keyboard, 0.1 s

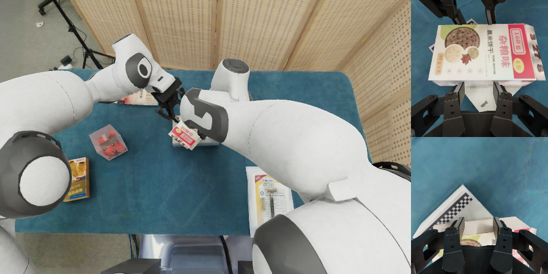R 6 758 322, -21 97 -14, -61 -24 -76, 42. L -96 763 395, 45 83 -33, -62 3 -78, 43. Camera 847, 0 93 37, 100 0 0

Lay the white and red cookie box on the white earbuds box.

R> d9 r3 s7 x1 L> a9 r4 w7 x1
